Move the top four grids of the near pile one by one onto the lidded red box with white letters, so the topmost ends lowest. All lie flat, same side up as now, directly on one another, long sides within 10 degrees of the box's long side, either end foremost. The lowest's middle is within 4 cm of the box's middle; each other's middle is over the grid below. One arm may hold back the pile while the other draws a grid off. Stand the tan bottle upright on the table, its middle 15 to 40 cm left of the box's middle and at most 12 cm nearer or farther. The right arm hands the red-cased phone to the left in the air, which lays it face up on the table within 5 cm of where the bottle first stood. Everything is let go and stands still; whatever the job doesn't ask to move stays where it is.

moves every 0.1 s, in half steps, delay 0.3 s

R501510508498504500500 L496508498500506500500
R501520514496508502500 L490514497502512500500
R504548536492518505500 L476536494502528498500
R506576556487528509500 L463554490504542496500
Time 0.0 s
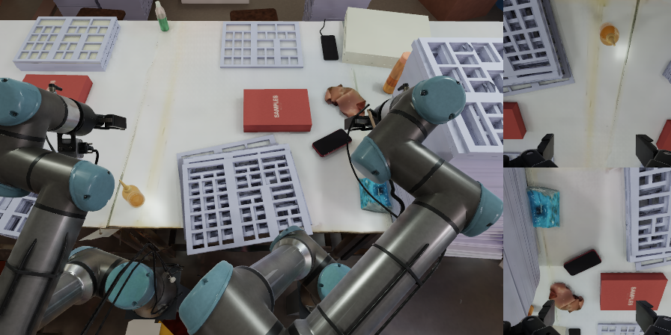C561 R578658367502588548400502501087 L405657367501587549400501500088

R507608580483542511500 L447578487506562494500
R508636600477552516500 L433598484508576493500
R507654614475560516500 L425610481509586491500
R508666622473566518500 L416618479511592491500
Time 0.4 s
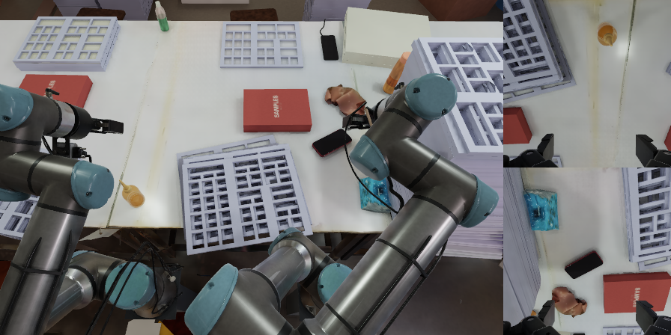C561 R579663370504589545400500508087 L403661366506587549400502509088

R506672626471568518500 L414620478513596489500
R506676628471568518500 L412622476513596489500
R506676628471568518500 L410624474513598489500
R508674630471568516500 L410626474513598489500
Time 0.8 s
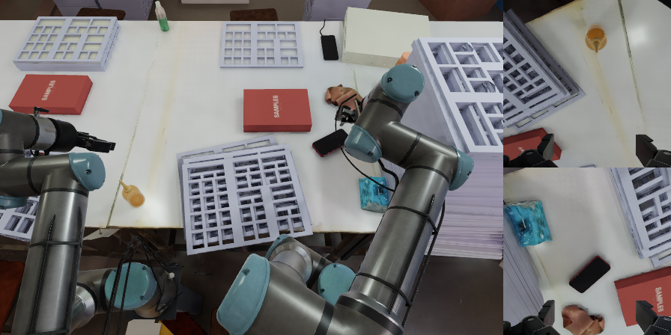C561 R580680383507594534405495531087 L395674364525586545409504542088

R508676628471568516500 L408626474513600489500
R508676628471568516500 L408628474513600487500
R508682620473562516500 L414634474513600487500
R507688612473558516500 L418642471511600487500
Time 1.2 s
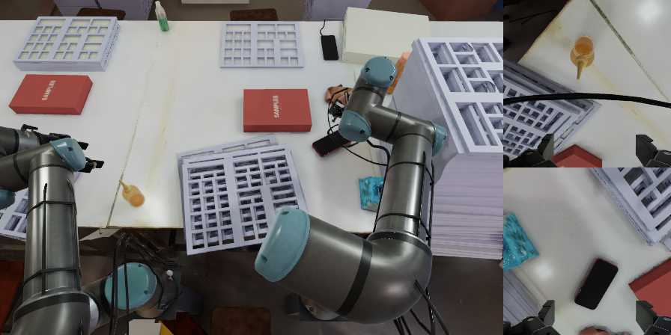C561 R581701398507598520418494557087 L385688361544583535433505574088

R504696592479548513500 L454660473511592489500
R503704576483540511500 L486676475509582491500
R502694554488528507500 L525670482508560493500
R500682536492520505500 L553660487504542496500
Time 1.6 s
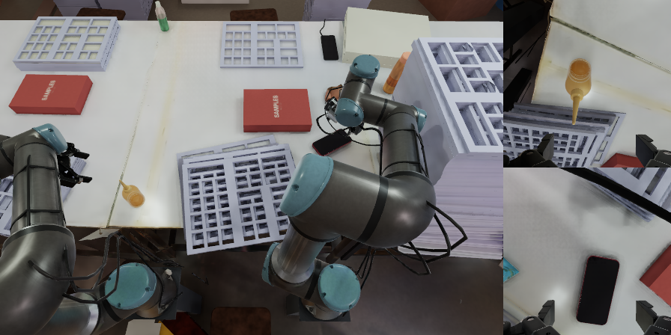C561 R582722413504600507436497577087 L374704358559579517469503595088

R499646520494512502500 L559626490502524496500
R499614510496506502500 L556596494500512498500
R498574504 L540562495500506498500
R498546502 L524536498
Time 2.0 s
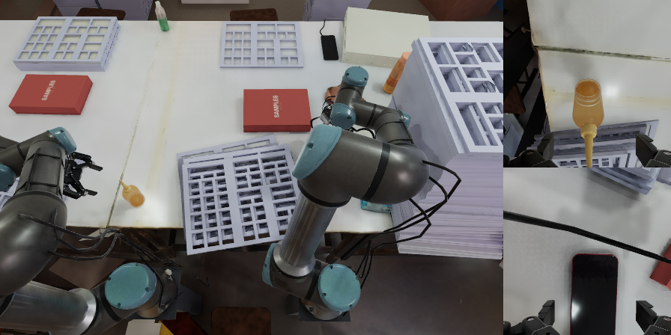C561 R583745420501600501448500585087 L375724356564577502496500600088

R498524500 L514520499
R498514500 L506510500
R498508500 L504504500
R498504500
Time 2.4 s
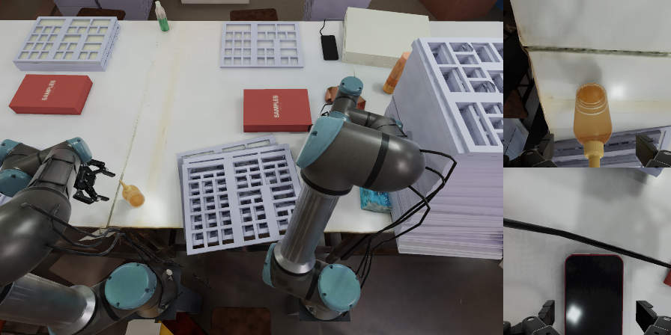C561 R583756421500600500449500586087 L380733355564577500500500600088

hold
hold
hold
hold
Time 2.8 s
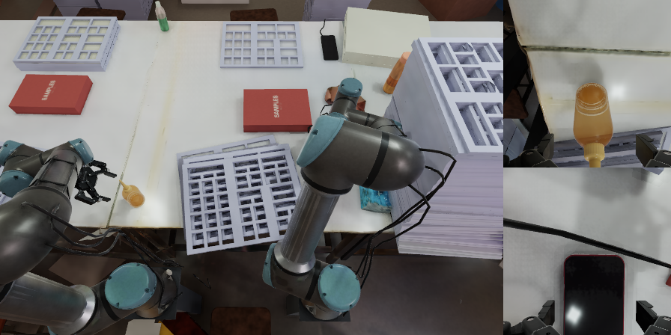C561 R583757421500600500449500586087 L381734355564577499501500600088

R500512500 L504508502
R498522498 L510516501
R498542498 L524538500
R496556498 L538558502
R498558498 L548568501
R498554500 L554574500
R500538500 L550564501
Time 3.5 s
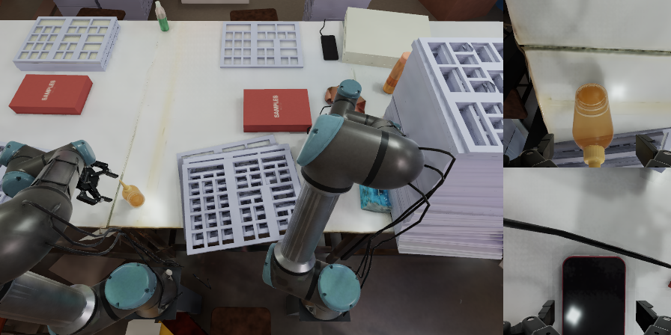C561 R582759421500600500449500586087 L382736355564576499500500600088

R500524500 L544554499
R500514500 L530536500
R500506500 L518522499
R500502500500500500460 L510512499
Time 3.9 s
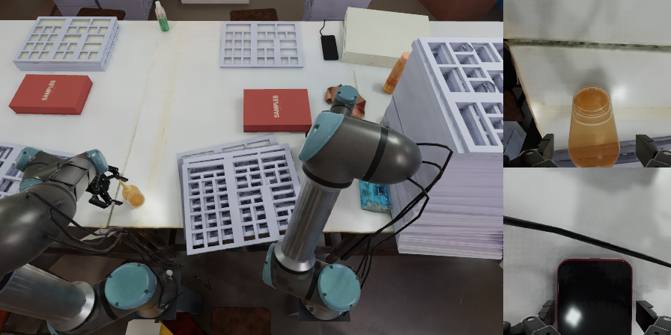C561 R582766421500600500449500586087 L388744356564576499500500600088

R500496500500500500460 L504506500
R500494500500500500460 L502502500500500500460
R500494500 L500500500500500500460
R500494500500500500460 L500500500500500500460
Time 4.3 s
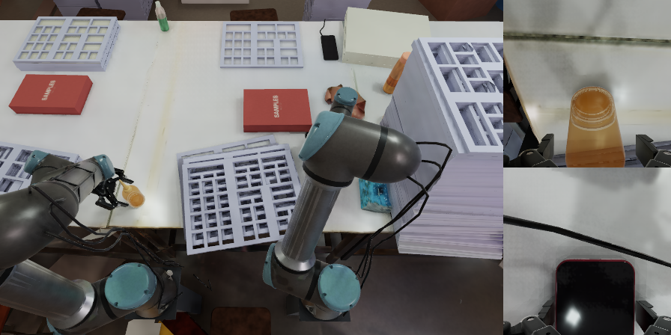C561 R582767421500600500449500586087 L391748356564576499500500600088

R500494500500500500460
R500494500500500500460 L500498500500500500460
R502494502502500500460 L500498500500500500460
R502496502 L500500500500500500460
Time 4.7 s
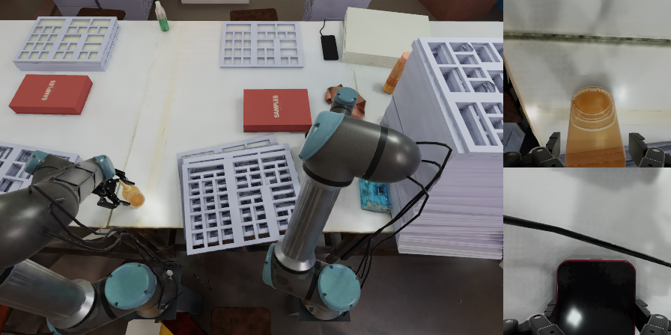C561 R582767421500600499449501586079 L391748356564576499500500600069

L500500500500500500460
L500500500500500500460
hold
hold
